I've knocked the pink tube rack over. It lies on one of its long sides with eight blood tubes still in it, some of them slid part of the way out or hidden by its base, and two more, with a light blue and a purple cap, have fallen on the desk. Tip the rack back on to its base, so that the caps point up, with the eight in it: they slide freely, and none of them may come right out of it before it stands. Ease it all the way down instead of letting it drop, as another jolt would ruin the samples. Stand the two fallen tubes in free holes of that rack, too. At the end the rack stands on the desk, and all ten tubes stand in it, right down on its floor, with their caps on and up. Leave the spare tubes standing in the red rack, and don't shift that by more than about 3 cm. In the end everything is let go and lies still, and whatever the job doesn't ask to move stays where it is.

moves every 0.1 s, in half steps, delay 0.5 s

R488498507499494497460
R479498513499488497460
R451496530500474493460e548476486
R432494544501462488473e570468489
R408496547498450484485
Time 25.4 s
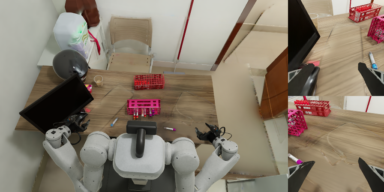C561 R603782349471558576594505533082e567762247 L409781363537558573589500455083e435764258

R400494556502446482495
R393490559506444480500e598470544
R394490557508442481500e606460557
R393498549508442481500
R396496551511444481500
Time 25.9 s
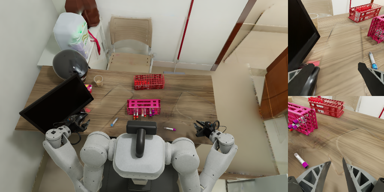C561 R590781357457561566583498556023e579758249 L409781363537558573589500455083e435764258

R396496548514444478500e575464601
R398496547519446479500e566460609
R398498540521446480500
R398498540523446480500
R400496539526446479500
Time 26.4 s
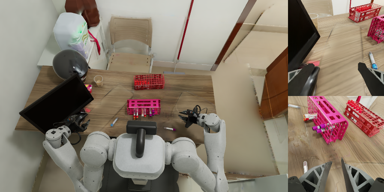C561 R563779371439566544543481588022e600752265 L409781363537558573589500455083e435764258

R402496535528446480500
R407496531526444479500
R413498529523444477500e467492618
R426496528519444472500e466476619
R440500525515442467500
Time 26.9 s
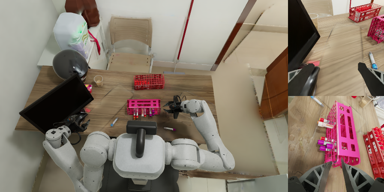C561 R540779381436571528497461592022e609747290 L409781363537558573589500455083e435764258

R448500520513442466500
R456502519510444463500
R467502517507446461500e466398608
R478502514507448457500e464372604
R493504514506452456500
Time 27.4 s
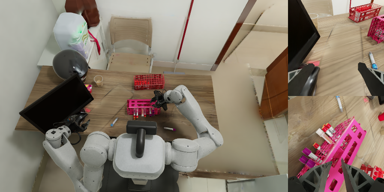C561 R517780388445583508438453563022e600745321 L409781363537558573589500455083e435764258

R496502509503456459500
R502502508503466466500
R507502507502474472500e453422534
R507502504501484481500e467442521
R506500506502490487500
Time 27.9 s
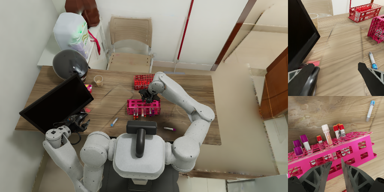C561 R509781390477597493405479521022e587727345 L409781363537558573589500455083e435764258

R502500504502494494500
hold
hold
hold
hold
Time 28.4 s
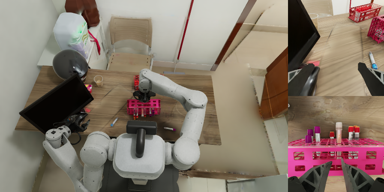C561 R510782391500600491400499500022e577710355 L409781363537558573589500455083e435764258

R500516500
R499530497
R500544493
R500546493e496490502
R500540493e492478504
R507528500
R502514501
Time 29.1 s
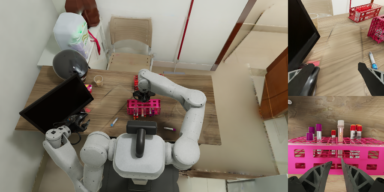C561 R509785391500600492400500498022e576710355 L409781363537558573589500455083e435764258

R498506499
hold
hold
hold
hold
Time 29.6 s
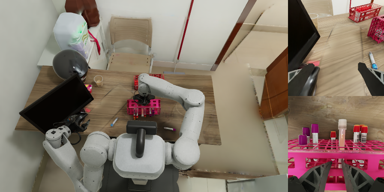C561 R510793390501600492400500498022e575709355 L409781363537558573589500455083e435764258

hold
hold
R500500500500502500494
R500500500500502500494
R500500500500500500489
R500500500500500500490
R500500500500500500493
R500500500500500500495
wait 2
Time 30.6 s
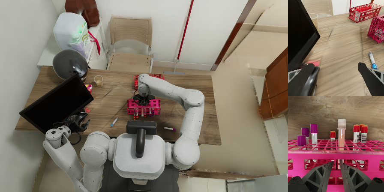C561 R509793390500600492400500499013e575710355 L409781363537558573589500455083e435764258

hold
hold
R500490507490502501500
R497482515478504500500
R490478522476518500500
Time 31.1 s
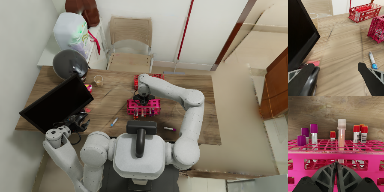C561 R509793390500600492400500499001e573709356 L409781363537558573589500455083e435764258

R483480522477532502500e449478512
R483488515481540504500e463478509
R491492518484544502500
R491494511485544504500
R487496506485544504500
R489496502487544506500e513492499
R492498502488544507500e524486497
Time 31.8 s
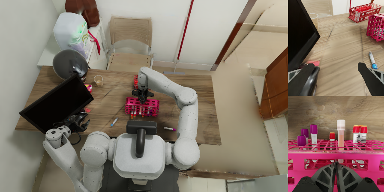C561 R506789392494595471402500518001e565708358 L409781363537558573589500455083e435764258

R501498503491544506500
R498496499490544508500
R496496495491544511500
R494496491491544513500
R498496489491544513500
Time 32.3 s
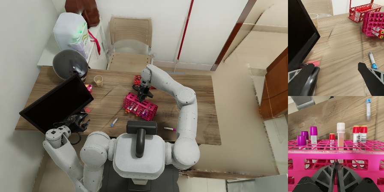C561 R503789393476590464417500556001e567708357 L409781363537558573589500455083e435764258

R499496487491544513500
R498498484493542514500
R499498483494542516500
R502500479495542518500
R504500476496540521500
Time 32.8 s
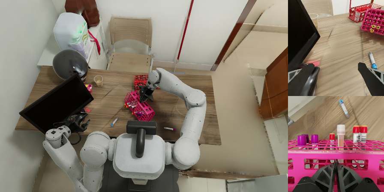C561 R502789393456585471445500583001e579709354 L409781363537558573589500455083e435764258

R511506476495534528500
R516512477497530534500e560550429
R528520487496516538500e540556440
R530522491497504544500
R534526503499504538500
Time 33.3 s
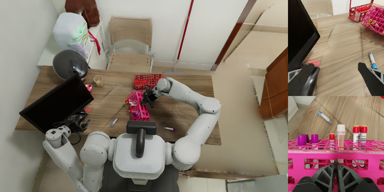C561 R503790390435575491486500599001e597715342 L409781363537558573589500455083e435764258

R531526504499502531500
R526522505499500523500
R524526504499502519500
R522528503498502513500
R521530502498502506500
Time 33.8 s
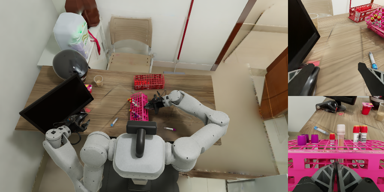C561 R509795387412548499499500600001e606725330 L409781363537558573589500455083e435764258

R515526503
R513524502499500502500
R510518499e491520496
R507516500
R504510501
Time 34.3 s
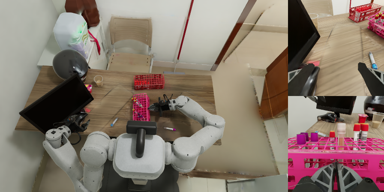C561 R514799387406533499499500600001e604733328 L409781363537558573589500455083e435764258

R504510501501500503500
R504508501
R504508501
R503504499
R503504499
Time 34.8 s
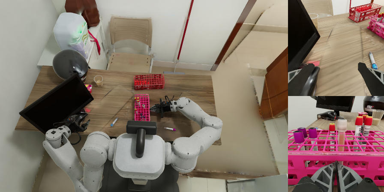C561 R517804387405532499499500600001e602736328 L409781363537558573589500455083e435764258

R503504499
R503504499
R503504499
R503504499
R503504499
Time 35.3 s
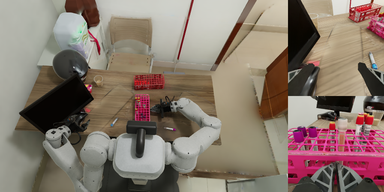C561 R517805387405531499499499600001e602737328 L409781363537558573589500455083e435764258

R503504499
R503502499498500499529
R503502499498500499529
R513494499500500500519
R524490500
R553484490501502496500
R573480481501504491500
R586488454501506481500
R587498428499508473500
R584496421497510464500e565438396
R579494425496510459500e552438398
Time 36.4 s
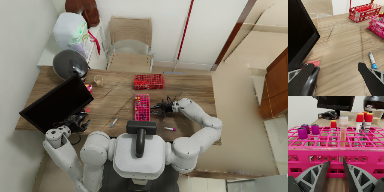C561 R523805386405532499499500600028e606734324 L409781363537558573589500455083e435764258

R572488433496510456500
R572490435495512453500
R567490444498510460500
R565494442498508463500
R554496455498508470500
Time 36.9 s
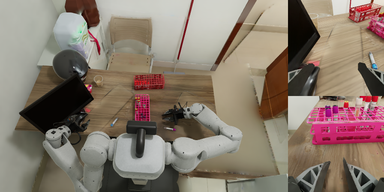C561 R547805370419558506508502600028e619721305 L409781363537558573589500455083e435764258

R542496463498506477500
R527496477497502486500
R514496486498502492500
R507496497
R499496502
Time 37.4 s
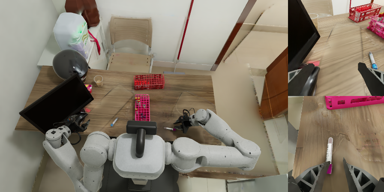C561 R566805355447584509519501598028e624709286 L409781363537558573589500455083e435764258

R498496503
R498496503
R499496504
R499496504
hold
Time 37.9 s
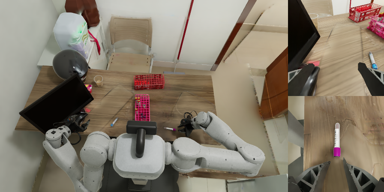C561 R570806350454588509521501598028e624705281 L409781363537558573589500455083e435764258

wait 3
R493514500
R486528503
R481540499
R482544498
R485538497
R489530498
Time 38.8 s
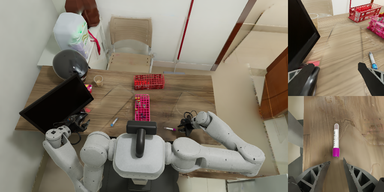C561 R570805352454588510520500598028e624706282 L409781363537558573589500455083e435764258

R497516498
R501508496
R502504497
R502504497
R502504497
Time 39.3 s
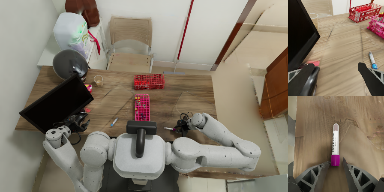C561 R565814353454588510520500598028e624709287 L409781363537558573589500455083e435764258

R502504497
hold
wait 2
R500500500500500500471
R500500500500500500471
R500500500500500500485
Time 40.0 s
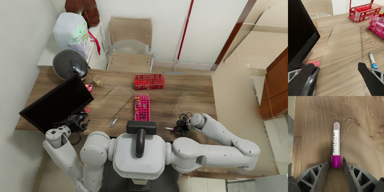C561 R565815352454588509520500598028e624710288 L409781363537558573589500455083e435764258

R500500500500500500487
R500500500500500500487
R500500500500500500487
R500486500
R500472500
R490450515511490498490
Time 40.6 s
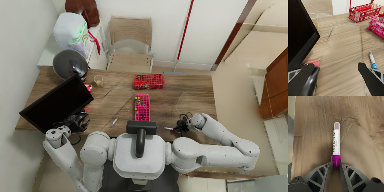C561 R565815352454588509520500598014e624710287 L409781363537558573589500455083e435764258

R481438525521480495490
R466444540534466489490
R459454550541456486490
R455460549543452486490
R459462547544452484490
R461462541542454485490
R462462542543454483490
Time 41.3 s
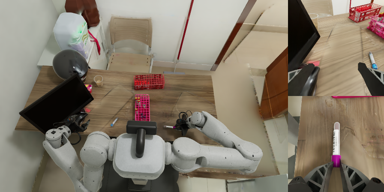C561 R563805356457589515506486599014e624708285 L409781363537558573589500455083e435764258

R466462540544454481490
R467460538544454481490
R469460535544456481490
R471460533544456481490
R471462533544456481490
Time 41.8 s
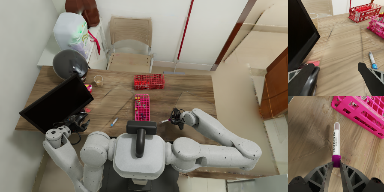C561 R554796368462587532460453579014e624709288 L409781363537558573589500455083e435764258

R472464534544456481490
R468468534543456478490
R465470534542458477490
R457472536542458477490
R455476542544458477490
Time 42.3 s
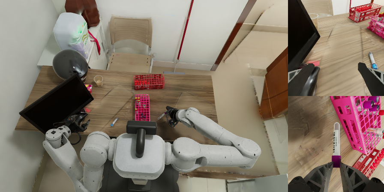C561 R548788376460578548428441537014e624709289 L409781363537558573589500455083e435764258

R449482543543460476490e492538538
R447486544541462475490e488544540
R442490543539464478490
R445494543536468478490
R454496536528476483490
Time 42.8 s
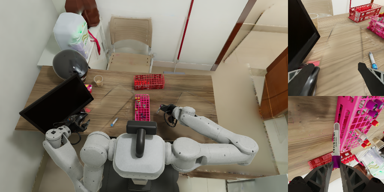C561 R537779387452563561413458476014e623713295 L409781363537558573589500455083e435764258

R460496531523482487490
R474498521516488491490
R482500512509492494490
R493498507505496496490
R496496502
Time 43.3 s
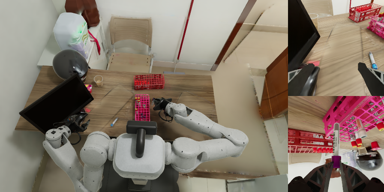C561 R524777398445552565420491440014e620721305 L409781363537558573589500455083e435764258

hold
hold
hold
hold
hold
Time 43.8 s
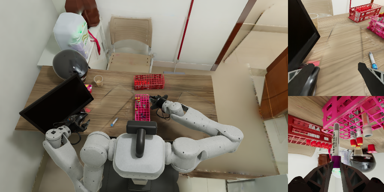C561 R520777401444550566424500435014e617724311 L409781363537558573589500455083e435764258

hold
R487500513499500497490
R472502524502500494490
R473506525
R482512519502500497490
R495520511
R498520503
R503530499
R499538497
R501544498
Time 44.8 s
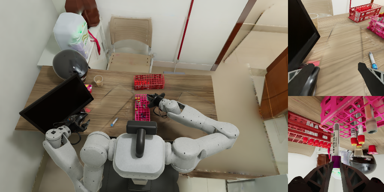C561 R515779405445551566425504434014e615727315 L409781363537558573589500455083e435764258

R501546498
R502546497
R502548497
R501542498
R501536498
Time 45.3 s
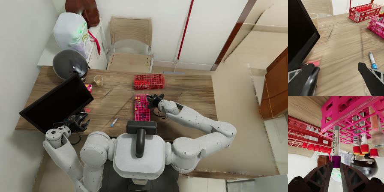C561 R515786406445551566425504434014e613729317 L409781363537558573589500455083e435764258

R501520498
R501508498e497510493
Re499508494
hold
hold
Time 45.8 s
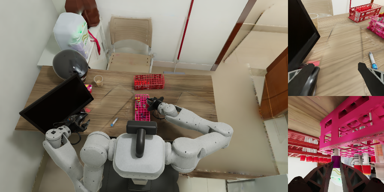C561 R516795406445551566425504435014e611732317 L409781363537558573589500455083e435764258

hold
R498500499500500500517 L511508498499500502460
R498500499500500500517 L521514495496502502460
R507488490500500500512 L549534487493504503461e513476458
R515474481 L569548484491504506480e523466443
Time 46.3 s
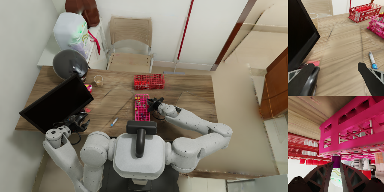C561 R516796405445552566425504434014e611734317 L409781363537558573589500455083e436763258

R524452475 L595566470487506506492
R526434472 L603572468486508507500
R523432477 L601566471485508504500
R519440479 L594560474486508503500e533476469
R512456486 L577548479491506503500e523480477
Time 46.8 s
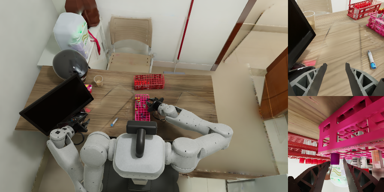C561 R517794403445552566425504434029e613732315 L417787362536561570589501454031e439761253

R508468491 L563540482492506502500
R503484495 L541526489494504501500
R501492498 L526516493
L512508496
L506504499
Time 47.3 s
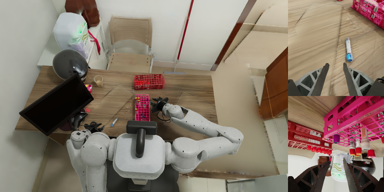C561 R522781397445552566424504435029e618724308 L440803356536571561586501448031e448756244

hold
hold
hold
hold
hold
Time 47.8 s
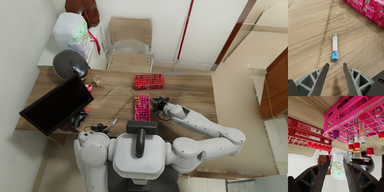C561 R522779396445552566425504434029e619723306 L446807354536573558585500447031e451754243

L506512509
L514524519
L518528527500502500500
L519530529
L515526524
L513520521
L505510511
L502502504
hold
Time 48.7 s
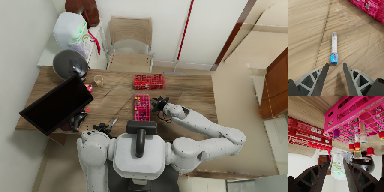C561 R523778396445552566425504434029e619723306 L448812358536573558585500447031e451756245

hold
L499498502500502500469
L499498502500502500469
L500500500500500500484
L500500500500500500486
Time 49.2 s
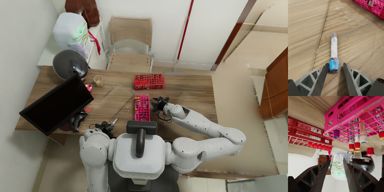C561 R523778397445552566425504434029e619723306 L450815361537573558584500447031e451759248

L500500500500500500486
L500500500500500500486
L500486500
L500470500
L502456501509512508490
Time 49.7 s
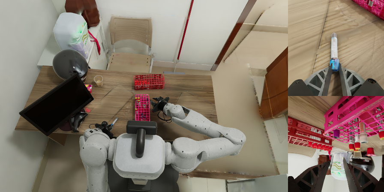C561 R523778397445552566425504434029e619723306 L450815361537573558584500446015e450759248

L503450502516522516490
L507462504527534525490
L510474507534542532490
L513486502533544534490
L515486503533546534490
L515486503534546532490
L514486504534546532490
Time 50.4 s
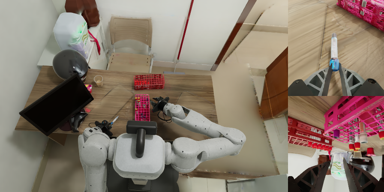C561 R523778397445552566425504434029e619723306 L452805363538569561574517435015e446757246

L517486504534546532490
L520484506534546532490
L523482506532546531490
L523480508532548531490
L525476512533548529490
